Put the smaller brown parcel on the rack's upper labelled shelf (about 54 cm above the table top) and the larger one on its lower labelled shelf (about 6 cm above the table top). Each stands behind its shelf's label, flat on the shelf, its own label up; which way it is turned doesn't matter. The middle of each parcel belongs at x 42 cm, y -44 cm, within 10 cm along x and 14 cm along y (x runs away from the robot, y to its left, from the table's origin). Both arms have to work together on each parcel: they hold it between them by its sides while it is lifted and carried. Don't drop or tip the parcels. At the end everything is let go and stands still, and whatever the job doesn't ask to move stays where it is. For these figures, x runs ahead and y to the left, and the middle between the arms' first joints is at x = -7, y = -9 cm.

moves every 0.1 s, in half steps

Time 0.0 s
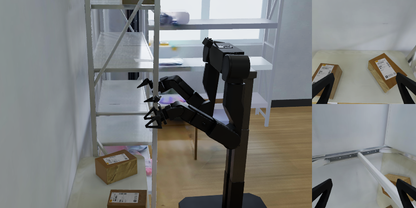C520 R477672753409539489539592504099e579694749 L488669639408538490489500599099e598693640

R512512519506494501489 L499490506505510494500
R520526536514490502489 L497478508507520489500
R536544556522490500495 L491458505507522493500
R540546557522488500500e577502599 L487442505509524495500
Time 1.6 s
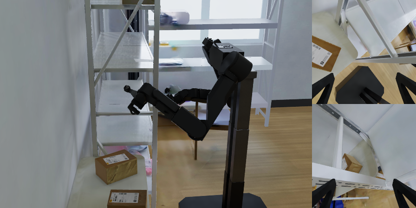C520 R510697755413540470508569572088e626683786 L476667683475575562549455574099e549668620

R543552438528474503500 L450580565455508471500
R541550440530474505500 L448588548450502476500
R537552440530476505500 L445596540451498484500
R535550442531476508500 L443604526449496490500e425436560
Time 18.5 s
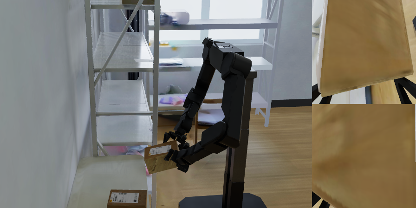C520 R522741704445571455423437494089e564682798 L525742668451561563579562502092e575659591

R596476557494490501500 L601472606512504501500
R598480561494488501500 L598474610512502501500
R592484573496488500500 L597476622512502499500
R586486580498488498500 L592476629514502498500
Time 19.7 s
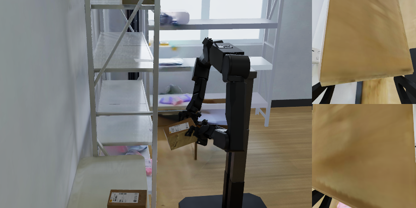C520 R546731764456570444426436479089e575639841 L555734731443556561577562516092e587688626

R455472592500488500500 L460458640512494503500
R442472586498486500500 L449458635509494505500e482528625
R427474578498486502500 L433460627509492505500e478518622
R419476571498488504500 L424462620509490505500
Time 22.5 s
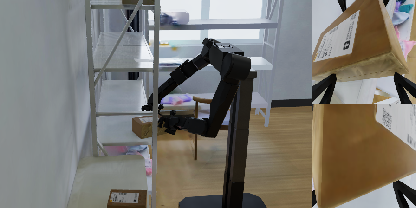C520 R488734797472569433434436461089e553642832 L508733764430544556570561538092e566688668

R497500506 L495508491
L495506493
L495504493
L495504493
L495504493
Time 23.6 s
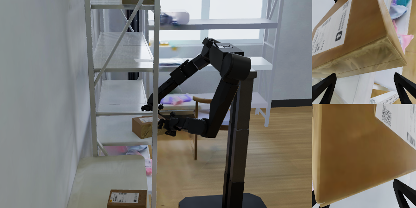C520 R487734797472568433435435461089e553642833 L509736761433552553573559534092e566688666

R533500532502504498460 L567486479499502470500
R546502537502506496460 L578478483502504466500
R555492546500508498460 L575476460499502460500
R554488540500508500460 L563474439495502455500
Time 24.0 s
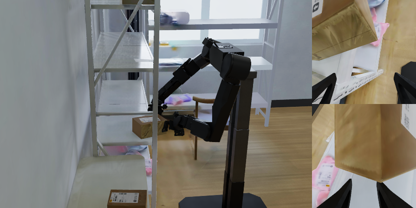C520 R495735803470569435433436463029e558640836 L523737752453573549588538529092e569689654

R563490531500508498472 L538466412493502459500
R566488522498510498489 L526462398491502459500
R568488506498508500500 L497458385490500463500
R567490493498508500500 L471452380490498467500
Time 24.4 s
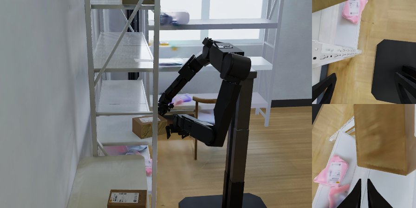C520 R507735806465569437431436468009e564635840 L530735729484590540597506525092e569687637

R561490475498506498500 L456454376487494470507
R554488466 L455458378487492470507
R543486457 L455460380487490470505
R541490456496502498500 L447462379487486474500
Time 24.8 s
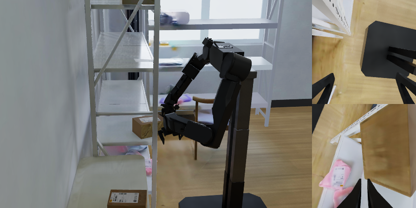C520 R514734800462569439430435470009e568633842 L524728704507595531594484530098e563679623

R539492454 L443466381489482477500
R541494454 L443474377487480474500e461434433
R535494454 L442478373487478476500e459426433
R533494453 L437478366482478482500
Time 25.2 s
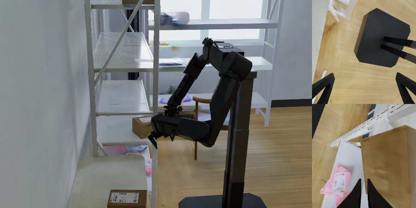C520 R519734791461569439430435471009e569633842 L513721679520595525585470543099e556666610

R530494451 L447484377488472481500
R528496447 L447488381490470483500e481440454
R518498444 L440484374491466489500e482432450
R513498439 L435484364487464494500
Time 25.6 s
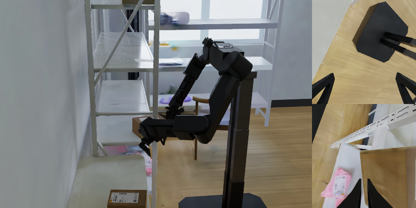C520 R522734784462570440429436470009e569634842 L502718654525594523571466562099e553655600

R493498439 L450494374494460495500
R474492447 L453500380498458500500
R454490463 L448498371499454508500e508450461
R453492471 L446498369500452514500e508450461
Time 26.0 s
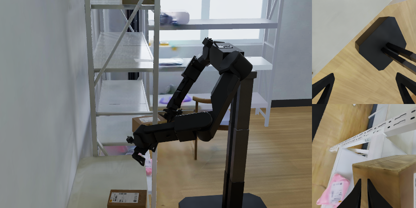C520 R518734776464570439428437470009e567638840 L491717631514594530550467580099e555648593

R450496476 L457508362494454517500
R444496482 L466520377502452520500
R443496490 L470522388503454523500
R445496492 L483534387502452520500
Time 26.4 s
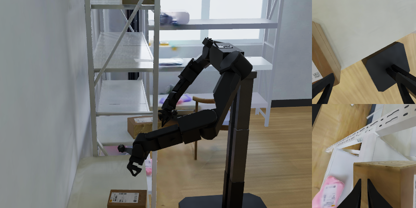C520 R509734772464570438429437470009e563642837 L480717607485594532527473592099e559643588

R447496492 L494542395502454522500
R447496492 L495542399503458525500
R449496492 L500542407501460524500
R450496494 L500544411499460524500
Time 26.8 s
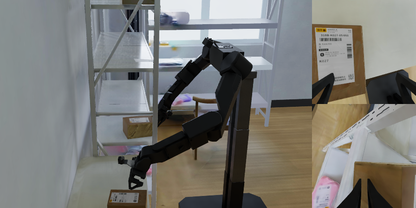C520 R500734770464570438429437470009e559644834 L474721588455586525504474597099e563645586

R454496495 L508544426500466520500
R458496495 L509544435500468518500
R464496496 L507542453498474516500
R466496496 L511542459497476512500
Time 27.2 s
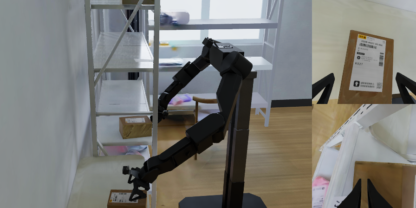C520 R494734768464570438429437470009e556646832 L473724571437577510486476596099e566647586

R490496503 L509536491501488506500
R509496509 L510532515
R515498510 L508524519
R513500506 L508520517
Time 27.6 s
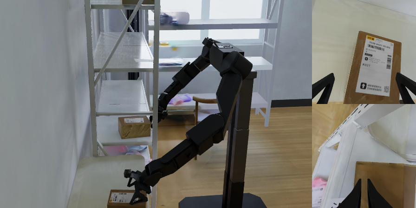C520 R494734767463569438429436471009e555647831 L473726569435576507483476596099e566648587

R507496507 L506520519
R507496507 L506520519
R505496509 L506518517
R503498506 L505510509
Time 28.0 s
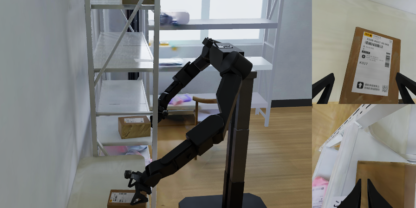C520 R494734768463569438429436471009e556646832 L474728571436576509483475595099e566649588

L504504502
hold
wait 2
R517504490498496504500 L500520504
R533508478495492508500 L499540506
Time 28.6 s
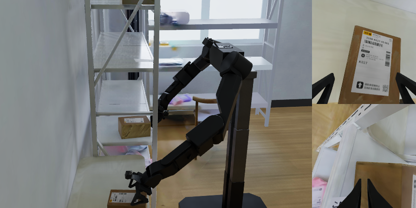C520 R496733767462567436431434471009e557646832 L475731572435576509485475596099e565650589

R550516469495490508500 L499550508
R548514467495490509500 L494536503
R551516461495490508500 L487510505
R551516455493490507500 L488502513
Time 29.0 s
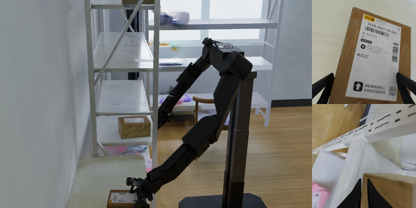C520 R503735763460562432438427469009e560649832 L475738574436577508482475595099e561653593

R548516451493490509540 L495502544500504500500
R546518449493490509540 L504508569500508500500
R545518441491490509540 L509508596502514500500
R543518438493492507530 L513512616504518498500
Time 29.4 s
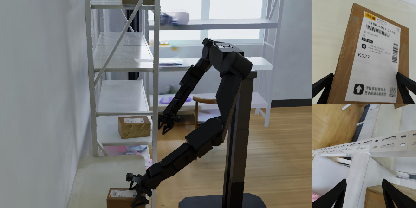C520 R511737757459557429447422468061e563653831 L474737581435576506483478596099e566655591

R539518440495492508518 L515514633506518499500
R535514438493492509506 L519514639506518499500
R529512435493494509500 L520514641506520499500e532540518
R527516437495494508500 L518512641504518496500e526540523
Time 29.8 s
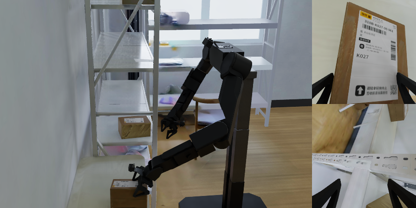C520 R516739748457552426454417468072e565658828 L476737600436576510490479597099e572660592

R523516438495494508500 L516514647508514497500
R517516438497496510500 L514514659508520499500
R515518437497498508500 L515516655506518499500
R513522437499500506500 L518514645504516496500
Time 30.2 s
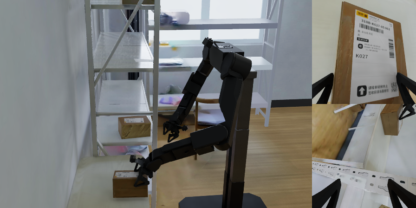C520 R518740737455547424462413469072e565664823 L476737621436576514495478597099e573665597

R507524438501500508500 L518514643504514496500
R505522434499500506500 L518514645506514497500
R497522435499502506500 L516516643506514497500
R492518433499504506500 L515514633504512496500e494542556
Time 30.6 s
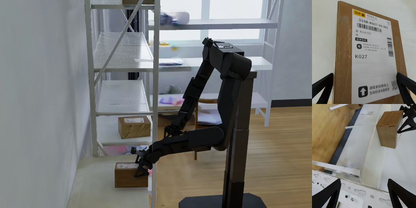C520 R518742726451544425466411470072e565671815 L475737642437576517500478598099e571671605

R488520432502506504500 L516514610504510496500e496538552
R484516432500504504500 L515514596509506495500
R476512431499506506500 L513502544502504496500
R473514435500508504500 L507490507
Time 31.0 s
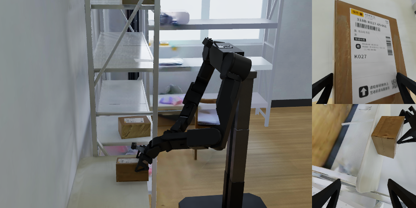C520 R515744715445543428467410472072e563677806 L476737655438576520502476597099e570675610

R473512435498508500500 L504474484
R467512436498512500500 L497458477
R463508437498514498500 L473454455485510512500
R461508439496514496500 L448456444471516525500
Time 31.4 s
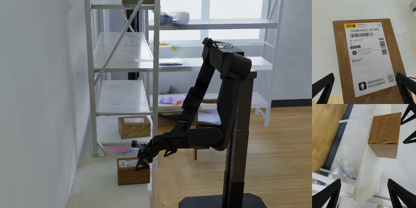C520 R511746704441543432464410475072e562682796 L475733651437575520509481598099e570673607

R456502443492516495500 L433458434462518532500
R453506448495516493500 L434466428458516530500
R455506449495514491500 L450486426457518525500
R455504453495516491500 L456490431459522526500
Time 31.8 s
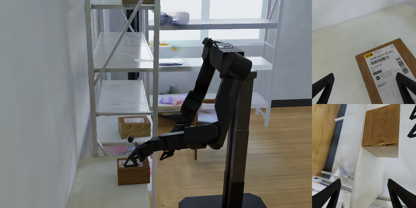C520 R503747695436544437457411483072e559685786 L464727642423562512525513596099e565667603

R453502456493514491500 L463496435461524526474
R455502457493512489500 L467498438463526526474e481476488
R452504464495512489500 L480510449465528522487
R454500465493508489500 L487516454469528521500
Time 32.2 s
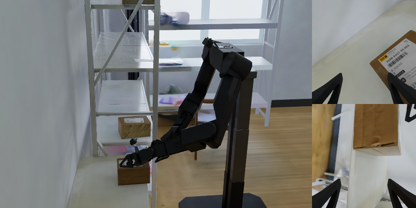C520 R496747690433545441450414490072e557687779 L460727636415550516538538584072e562664602

R457502469493506489500 L498522466469534521500
R457500473493506489500 L504526468469536521500
R459502475493504487500 L515536476472538515500
R458500477493502489500 L529552479473538511500
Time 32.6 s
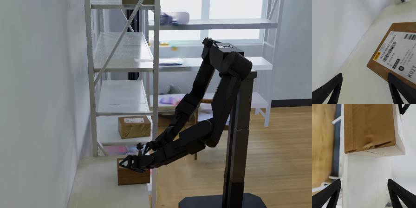C520 R488748686436548440442419496072e552686773 L461729637414535538551563559072e558661602

R460498481495500489500 L544566485473540507500
R462500484495498489500 L562586485470540499500
R474498485496500496500 L579602495471542493500
R487500487 L599618501471544487500
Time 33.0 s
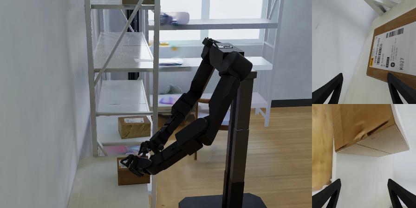C520 R482747685439550438438421498072e548684771 L462728638423527558552579532070e553659604

R502502484 L613630501472542481500
R502502484 L627638502472542477500
R500502486 L635642499473538475500
R500500500 L500500500500500500500
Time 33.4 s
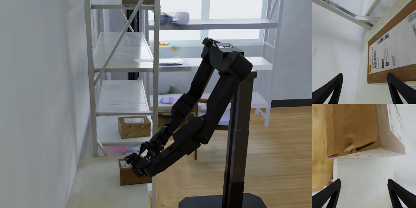C520 R483748684439550438438422498072e548684770 L466728642436525573549586513071e550658606

R500500500 L500500500500500500500
L494512497499496494500
L496510496
L496506496
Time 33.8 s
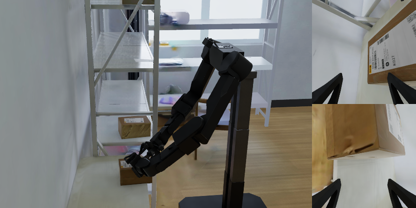C520 R483748684439550438438422498072e548684770 L466728643436526573549586513072e550659607

L496506496
L496506496
R496500498502498502500 L502496484
R495502493506496503500 L505484472
R489502489508494505500 L527502459497498494500
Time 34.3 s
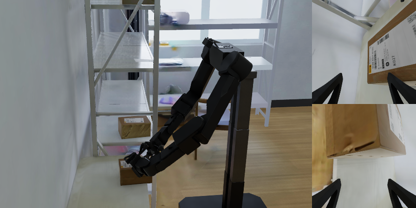C520 R482748684439550439438422497072e547684770 L466728642436527572551585513072e550658606

R488498479507492507500 L547524443495498489500
R491500475506494505500 L563558459496496485500
R493500475506494505500 L570578486498496484500
R492502479506494505500 L562578503498498486500
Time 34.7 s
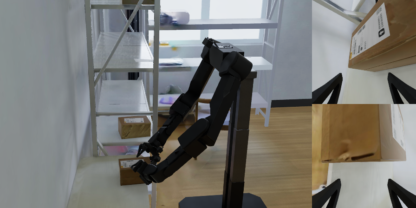C520 R480748681440551439440420492072e544683766 L478738635438535570558580511072e555660603

R490502479504496502500 L549570508495498489500
R492502481 L538558518495500493500
R494500481 L538554518495502493500
R497500488 L525534509496502496500
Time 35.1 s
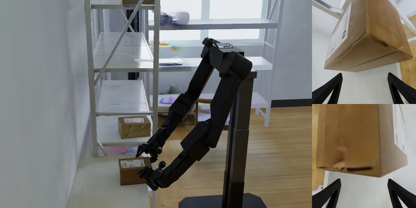C520 R479749678440552439440420491072e543682763 L485748638439540569562578510072e557664606

R499500492 L512516499
R499498494
R499496492
R499496494
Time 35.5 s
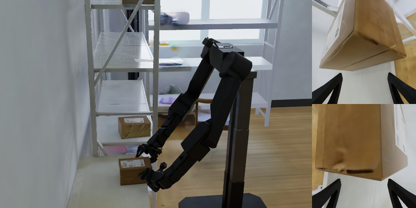C520 R479749678440552439441420490072e542682762 L485750637439541568563577510072e557665607

R500498496
hold
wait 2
R494502495500496500500 L493500507494494499500
R489506491498494500500 L487500513490488499500
